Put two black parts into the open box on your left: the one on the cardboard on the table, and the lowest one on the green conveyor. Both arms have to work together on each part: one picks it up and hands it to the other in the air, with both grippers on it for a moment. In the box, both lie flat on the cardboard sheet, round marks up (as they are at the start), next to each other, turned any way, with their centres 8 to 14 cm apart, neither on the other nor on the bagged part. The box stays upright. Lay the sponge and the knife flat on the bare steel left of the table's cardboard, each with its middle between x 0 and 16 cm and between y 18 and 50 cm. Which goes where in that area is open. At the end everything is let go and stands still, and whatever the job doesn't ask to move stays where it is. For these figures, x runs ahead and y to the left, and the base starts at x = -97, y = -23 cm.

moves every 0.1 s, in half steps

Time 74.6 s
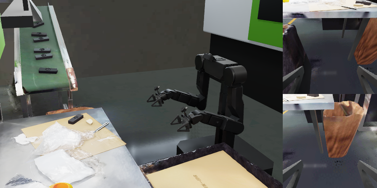C520 R513718794413536468466502594099e618731844 L550717688411534470467499595099e664731716

R500486500e500486500 L500486500e500486500
R499466497e499472497 L501470498e499472502
R499454497e499458497 L501456498e499458502
R498444499e498446499 L501446498e499448502
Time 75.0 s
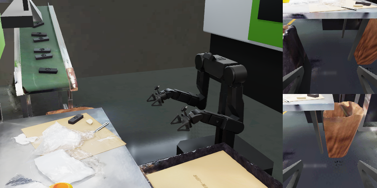C520 R513717794413536468466502594099e618730844 L550716688411534470467499595099e664730716

R500436500e498438499 L501438498e499438502
R501428498e498430499 L501430498e499432502
R499422497e501424498 L500422500e499424502
R498414499e503416499 L498412499e499416502
